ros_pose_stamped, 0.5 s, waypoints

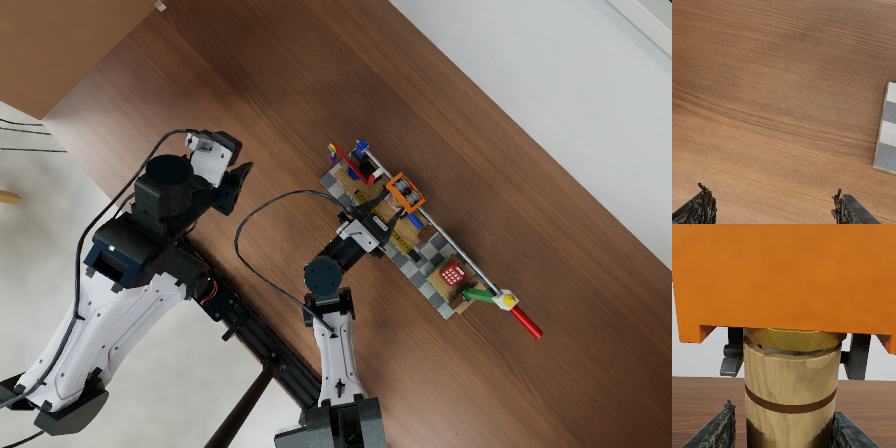R 383 70 217, 100 1 4, 1 -100 0, 35. L 235 310 229, 75 21 -62, 26 -97 0, 44. Camera 236 56 911, 7 8 -99, 72 -69 -1
right_pose: {position: {x: 0.3828, y: 0.0696, z: 0.2170}, orientation: {x: -0.694, y: -0.002, z: -0.720, w: 0.002}}
right_gripper: {position: 0.0353}
left_pose: {position: {x: 0.2352, y: 0.3105, z: 0.2286}, orientation: {x: -0.893, y: -0.117, z: -0.430, w: 0.059}}
left_gripper: {position: 0.0442}

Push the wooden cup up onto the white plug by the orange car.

right_pose: {position: {x: 0.3829, y: 0.0898, z: 0.2143}, orientation: {x: -0.693, y: -0.031, z: -0.720, w: 0.029}}
right_gripper: {position: 0.0345}
left_pose: {position: {x: 0.2352, y: 0.3103, z: 0.2287}, orientation: {x: -0.893, y: -0.117, z: -0.430, w: 0.058}}
left_gripper: {position: 0.0454}
